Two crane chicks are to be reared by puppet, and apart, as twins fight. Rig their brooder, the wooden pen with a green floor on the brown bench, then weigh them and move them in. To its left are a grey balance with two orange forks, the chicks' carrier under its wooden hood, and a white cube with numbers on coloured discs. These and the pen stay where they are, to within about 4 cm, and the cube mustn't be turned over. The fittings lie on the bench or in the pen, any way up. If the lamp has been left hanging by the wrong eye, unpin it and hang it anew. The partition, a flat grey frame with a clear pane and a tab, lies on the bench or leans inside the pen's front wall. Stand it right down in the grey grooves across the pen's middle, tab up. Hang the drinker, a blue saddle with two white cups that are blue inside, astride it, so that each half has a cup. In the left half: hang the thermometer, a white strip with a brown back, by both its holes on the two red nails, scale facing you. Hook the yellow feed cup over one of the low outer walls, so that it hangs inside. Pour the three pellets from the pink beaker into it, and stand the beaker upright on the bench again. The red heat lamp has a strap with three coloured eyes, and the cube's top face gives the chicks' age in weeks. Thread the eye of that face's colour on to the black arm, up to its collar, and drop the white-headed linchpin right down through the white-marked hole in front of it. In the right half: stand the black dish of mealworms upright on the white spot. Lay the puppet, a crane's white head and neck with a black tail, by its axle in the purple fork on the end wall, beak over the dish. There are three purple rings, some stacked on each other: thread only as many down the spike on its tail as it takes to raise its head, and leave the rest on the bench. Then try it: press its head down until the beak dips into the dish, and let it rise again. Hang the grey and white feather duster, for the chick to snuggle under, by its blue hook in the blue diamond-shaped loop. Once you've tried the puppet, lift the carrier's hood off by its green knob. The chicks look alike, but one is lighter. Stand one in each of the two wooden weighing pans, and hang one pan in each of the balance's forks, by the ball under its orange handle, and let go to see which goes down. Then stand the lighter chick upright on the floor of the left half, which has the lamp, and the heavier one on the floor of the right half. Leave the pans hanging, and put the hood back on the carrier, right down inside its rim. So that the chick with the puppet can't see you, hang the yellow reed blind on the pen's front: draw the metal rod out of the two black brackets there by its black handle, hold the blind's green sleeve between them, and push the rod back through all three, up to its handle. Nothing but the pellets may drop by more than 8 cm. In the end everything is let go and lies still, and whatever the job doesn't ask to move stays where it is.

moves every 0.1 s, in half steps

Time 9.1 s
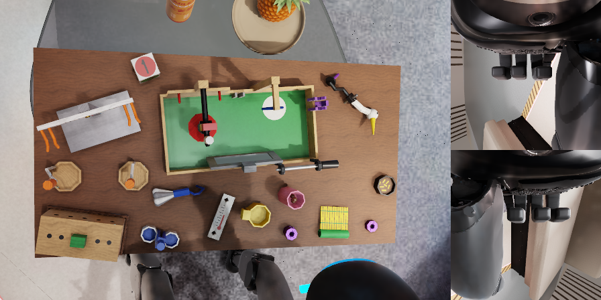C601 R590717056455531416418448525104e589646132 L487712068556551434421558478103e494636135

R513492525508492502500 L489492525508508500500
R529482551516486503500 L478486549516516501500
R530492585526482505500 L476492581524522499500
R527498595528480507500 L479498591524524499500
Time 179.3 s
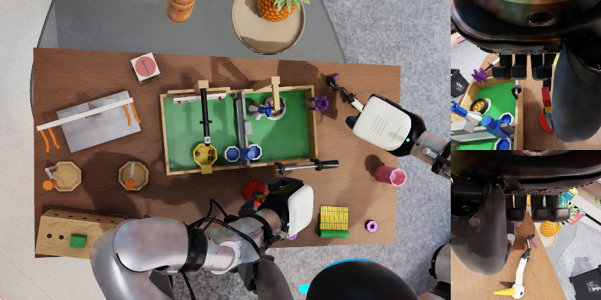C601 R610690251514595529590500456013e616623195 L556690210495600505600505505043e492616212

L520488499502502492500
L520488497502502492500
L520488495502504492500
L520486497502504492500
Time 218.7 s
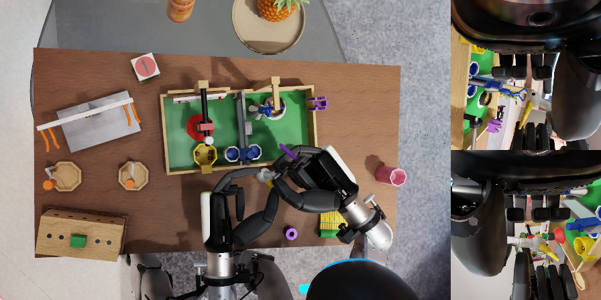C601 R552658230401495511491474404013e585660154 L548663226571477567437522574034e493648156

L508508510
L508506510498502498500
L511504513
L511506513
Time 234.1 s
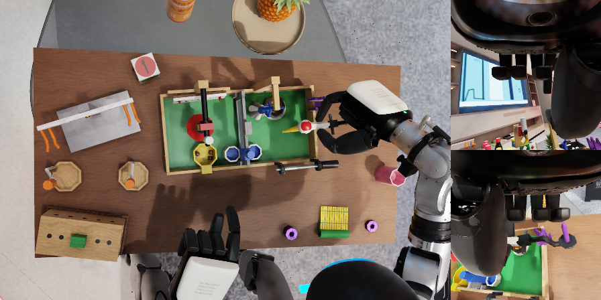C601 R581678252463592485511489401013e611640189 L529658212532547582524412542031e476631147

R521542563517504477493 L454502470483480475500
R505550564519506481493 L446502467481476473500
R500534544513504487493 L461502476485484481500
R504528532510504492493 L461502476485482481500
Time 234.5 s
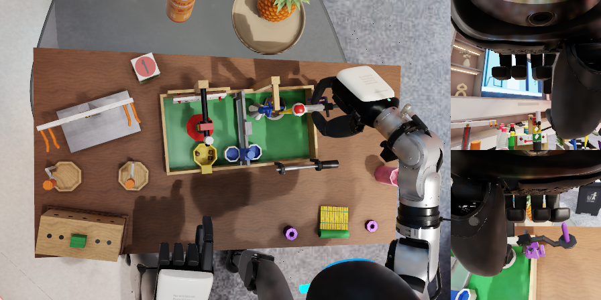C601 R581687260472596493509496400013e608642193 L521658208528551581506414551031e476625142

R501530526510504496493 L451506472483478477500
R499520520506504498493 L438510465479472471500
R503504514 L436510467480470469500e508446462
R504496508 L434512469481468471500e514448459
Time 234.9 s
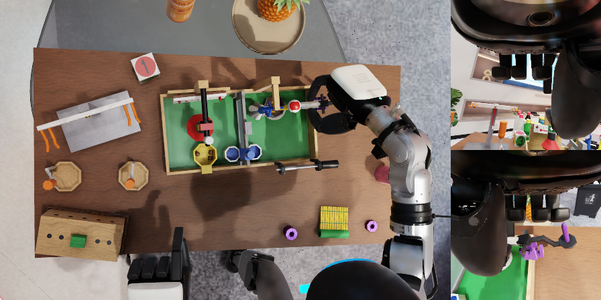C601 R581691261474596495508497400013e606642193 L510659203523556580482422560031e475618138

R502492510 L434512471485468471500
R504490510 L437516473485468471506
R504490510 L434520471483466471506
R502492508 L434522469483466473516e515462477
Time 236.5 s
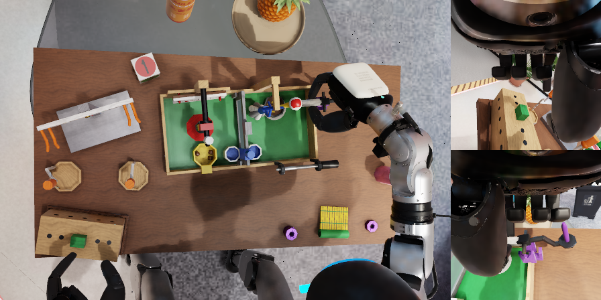C601 R581690263474596497507498400013e606642193 L471671192512567573407481532044e479599131

L457518476489480483500
L467514478491484488500
L471512477490488491500
L471512477490490493500
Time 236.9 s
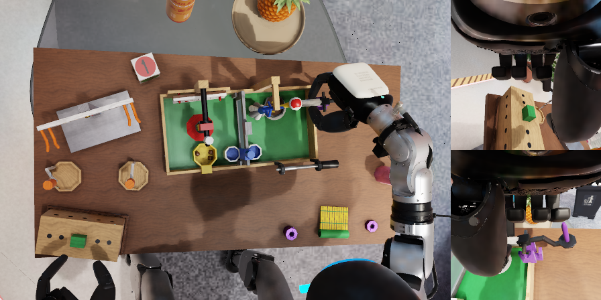C601 R581690263474596497507498400013e606642193 L468673191513568572404491525045e478598133

L469512478490488493500
L469512480492488492500
L471512477492488492500
L469510478492488492500
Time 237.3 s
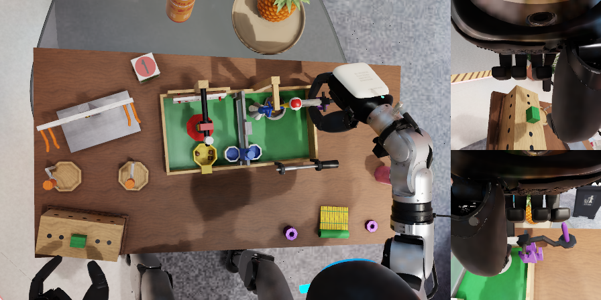C601 R581690263474596497507498400013e606642193 L465674190514568572402499520045e477597134

L475508477492492494500
L479506481492494500500
L483504481494496502500
L483504481494498504500
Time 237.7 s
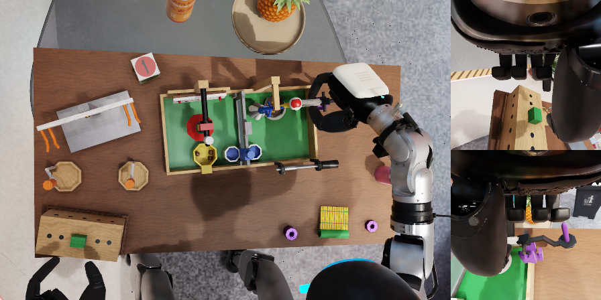C601 R581690263474596497507498400013e606642193 L464674190515568571402502519045e477596135

L483504481494498504500
L483504481494498504500
L489502489
L494500492
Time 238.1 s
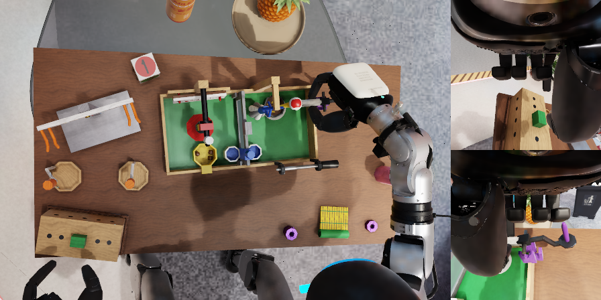C601 R581690263474596497507498400013e606642193 L462675188513570570402501518045e477595135

L496500494
L498500496
hold
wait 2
R500502498500504500493
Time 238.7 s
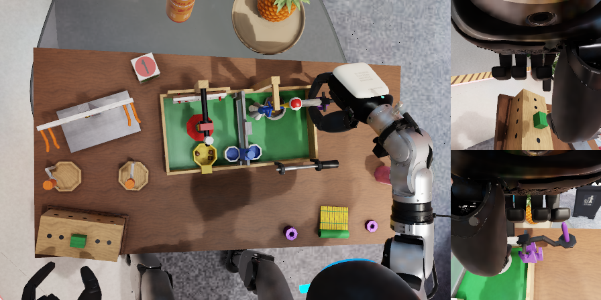C601 R581690262474596497507498400013e606642193 L462675188513570570402500518045e477595135

R502506498498508502493
R500508498498506502493
R496512500
R494516498
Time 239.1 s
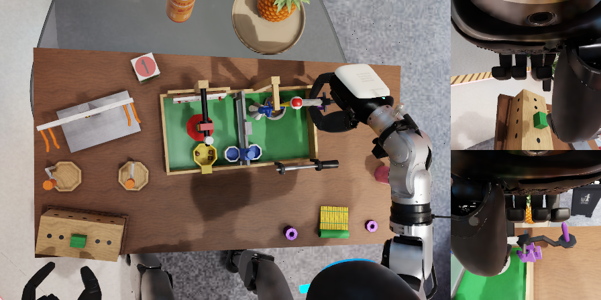C601 R582691263473596497503498400013e606643193 L462675188513570570402500518045e477595135

R496520496
R496516496
R496514494
R496510494
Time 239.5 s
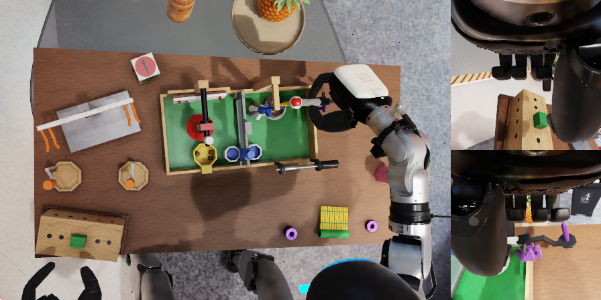C601 R582692263472596498503498400013e606643193 L462675188513570570402500518045e477595135

R496508494
R496508494
R498508494
R498504496
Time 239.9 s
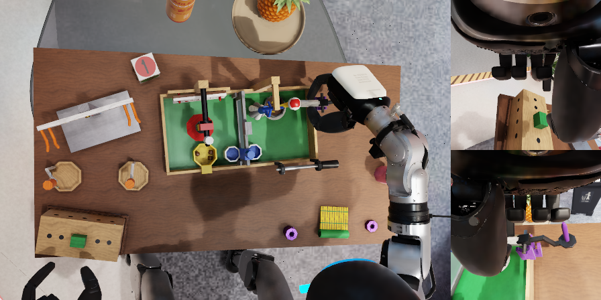C601 R582693262473596497503497400013e606643193 L462675188513570570402500518045e477595135

hold
hold
hold
hold
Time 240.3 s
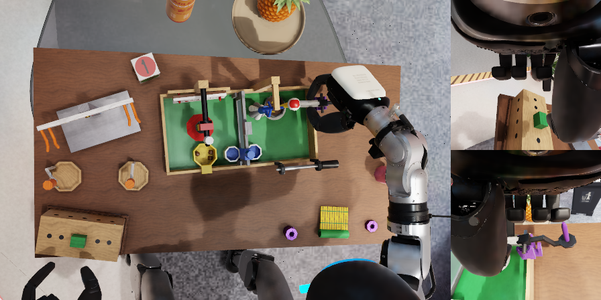C601 R581693262473596497504498400013e606643193 L462675188513570570402500518045e477595135

hold
R500506500
R500514500
R502514500
R502514500
R502514500
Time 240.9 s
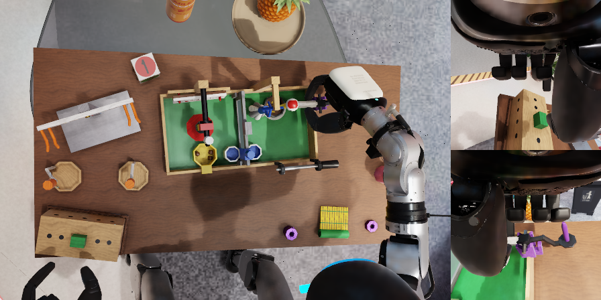C601 R581695262473596496504497400013e605644193 L462675188513571570402500518045e477595135

R502512500498502498493
R504508500
R502504500
hold
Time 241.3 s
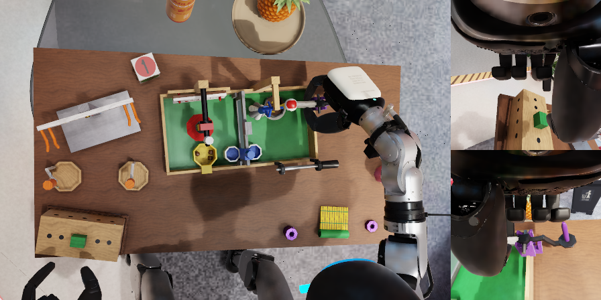C601 R581696262474596496504497400013e605644193 L462675188513571570402500518045e477595135

hold
R502502500500500500526
R502502500500500500526
R502500500500500500514
R502500500500500500505
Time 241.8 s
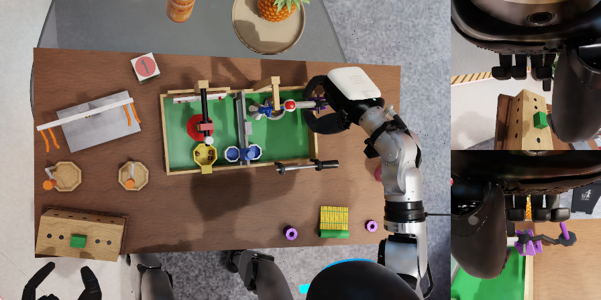C601 R581696262474596496503497400026e605644193 L462675188513571570402500518045e477595135

hold
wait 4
R488484499
R474470495
R464460492
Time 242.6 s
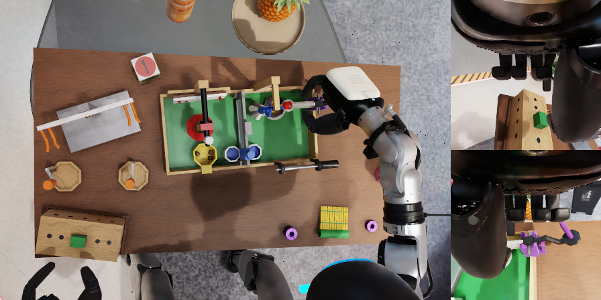C601 R579693261474596496504496400026e605644192 L462675188513571570402500518045e477595135

R462456492
R475450471502498502500
R492446452502494500500
R499446438502492502500
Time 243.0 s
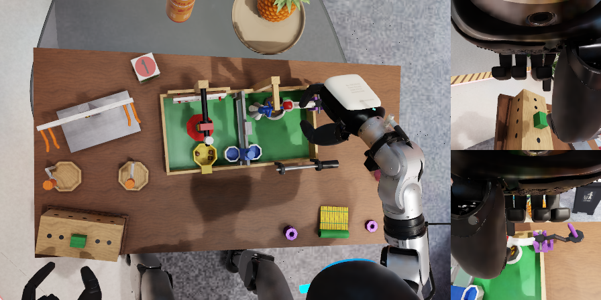C601 R576686255475597494506496400026e607645188 L462675188513571570402500518045e477595135

R497444436504490504500
R498448430504488504500
R498460458504492502500
R500472456504494502500
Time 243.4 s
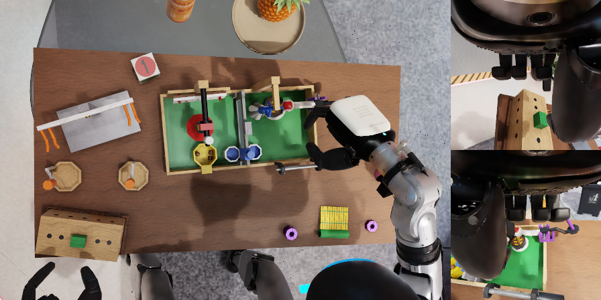C601 R576680244474596493512497401026e613644180 L462675188513571570402500518045e477595135

R505486440502492502500
R508488423502490502500
R504482452506492502500
R504492454506492500510
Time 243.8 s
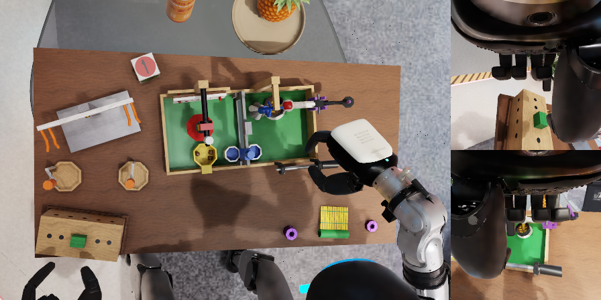C601 R577679233474596492517496402027e615644171 L462675188513570570402500518045e477595135

R507506442504490500510
R506516428504490500506
R504506454506492502500
R504510456506492500523
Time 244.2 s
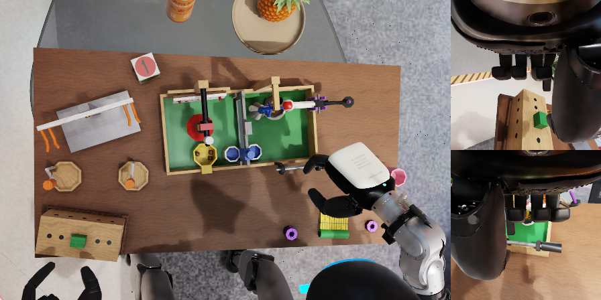C601 R578682222474596491523497403036e615644159 L462675188513570570402500518045e477595135

R507524446504492500523
R506534428502490500512
R508522452504492498505
R506524452504490498505
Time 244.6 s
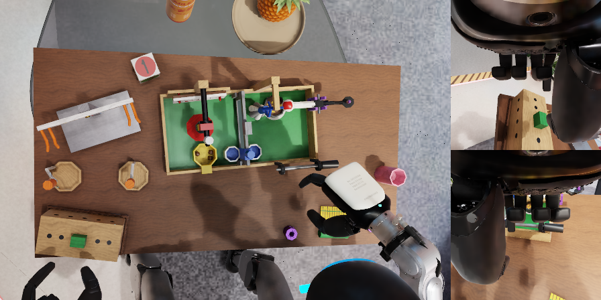C601 R578686212474596491528499404048e613642149 L462675188513570570402500518045e477595135

R505532442502490498505
R506544424500490500505
R507534444500492500500
R505532444498492500500
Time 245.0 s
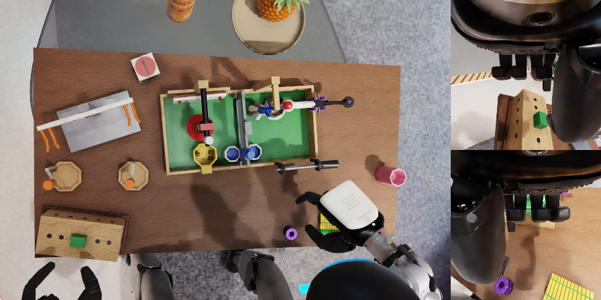C601 R579692203475596492533501406049e611640140 L462675188513570570402500518045e477595135

R505532442498492498500
R505534436496494500500
R503530442496494500500
R502520458496496500500
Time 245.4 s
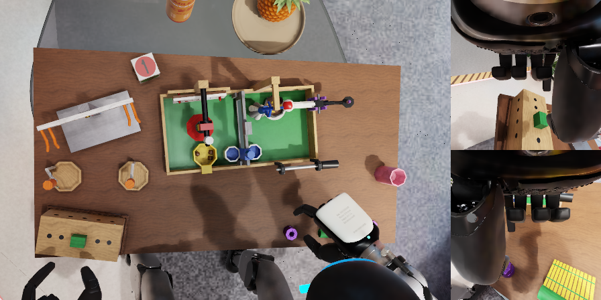C601 R580696195476597492538502407049e608638136 L462675188513570570402501518045e477595135

R498522466
R496524470
R496526468492500502500
R492522468492498502500e500492492
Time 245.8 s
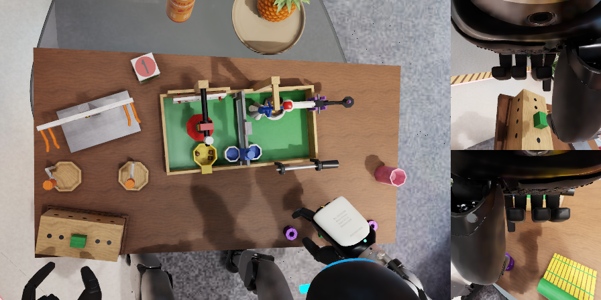C601 R580700193477597493539502408049e607638135 L462675188513570570402501518045e477595135

R493520470492498502500
R493520470494500502500
R494522470494500502500
R493518470492500502500
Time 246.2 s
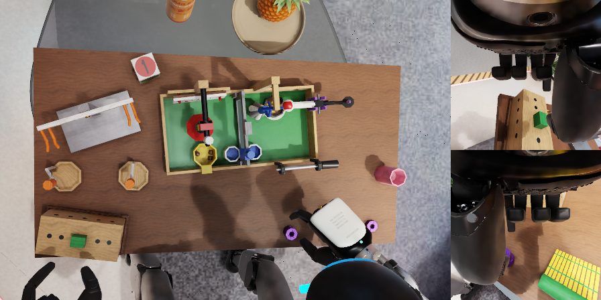C601 R580702192477597493540502408049e607638135 L462675188513570570402501518045e477595135

R493514472492500502500
R493508476492502504500
R495506478494502504500
R493504478494502502500
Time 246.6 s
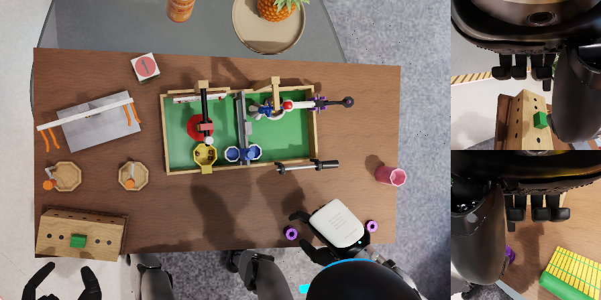C601 R580703192477597492540502408049e607638135 L462675188513570570402501518045e477595135

R493502478494502502500
R495504478492502502500
R495502484
R496500490
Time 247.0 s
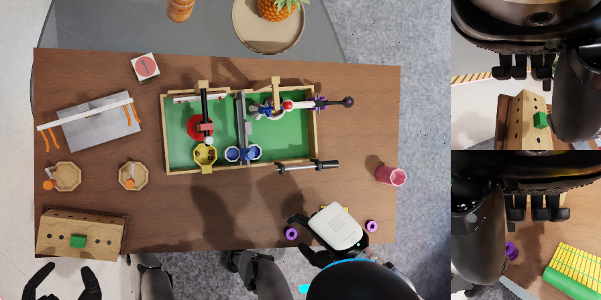C601 R579703189477597490539500408049e606638134 L462675188513570570402501518045e477595135

R498500494
hold
hold
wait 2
R500510498
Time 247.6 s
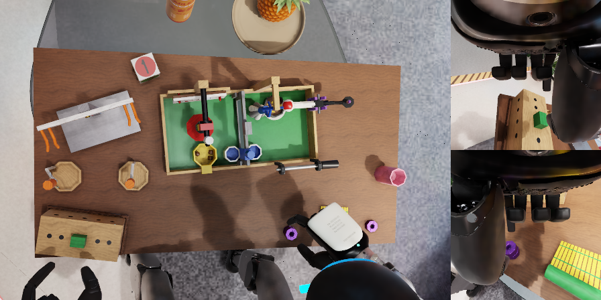C601 R579704189476596489539500408049e606638134 L462675188513570570402501518045e477595135

R498516498
R498520498
R500514498
R500514498
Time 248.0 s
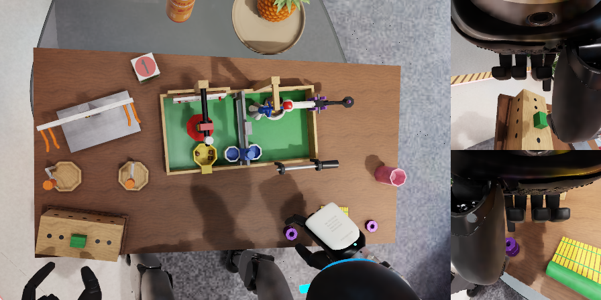C601 R578706188475596489538499408049e606639134 L462675188513570570402501518046e477595135

R498516498502496498500
R498518498
R498518498
R498512500
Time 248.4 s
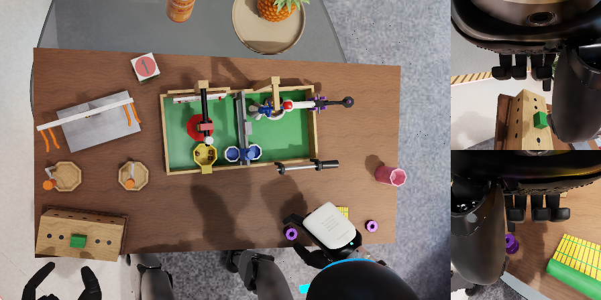C601 R578709188476596489539499408049e605640135 L462675188513570570402501518046e477595135

R498506500
R500502500502498500460
R500502500502498500460
R500502500502498500472
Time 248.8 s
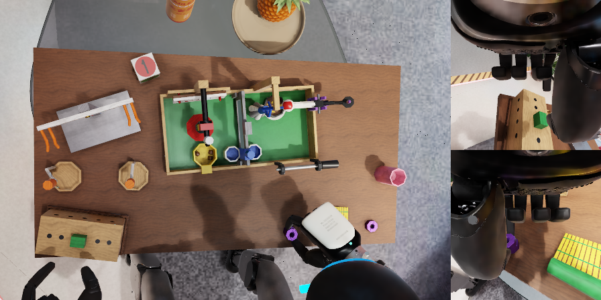C601 R578709188476596489539500408026e605640135 L462675188513570570402501518046e477595135

R502502500500498498480
R502500500500500500480
R500500500500500500480
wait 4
R502478500
R502454502
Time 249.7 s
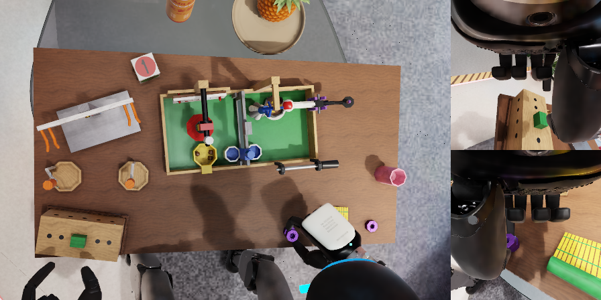C601 R578708187477596488540498408026e605640135 L462675188513570570402501518046e477595135

R510436538502506498490
R516430575506512494490
R520438585506516492490
R520444579504518494490
